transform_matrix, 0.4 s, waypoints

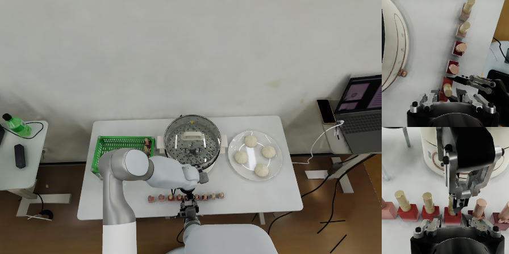R 380 27 29, 71 7 -70, 9 -100 0, 39. L 386 26 77, 0 0 -100, -96 -27 0, 35. Camera 76 37 1348, 49 -3 -87, -3 -100 1
right matrix: 0.701 0.093 0.707 0.380 0.064 -0.996 0.068 0.027 0.710 -0.002 -0.704 0.029; gripper: 0.039
left matrix: 0.267 -0.964 -0.005 0.386 -0.964 -0.267 0.000 0.026 -0.001 0.005 -1.000 0.077; gripper: 0.035

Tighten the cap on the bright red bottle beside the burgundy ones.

right matrix: 0.707 0.093 0.701 0.380 0.065 -0.996 0.066 0.026 0.704 -0.001 -0.710 0.029; gripper: 0.017
left matrix: 0.267 -0.964 -0.003 0.386 -0.964 -0.267 0.001 0.026 -0.002 0.003 -1.000 0.077; gripper: 0.000
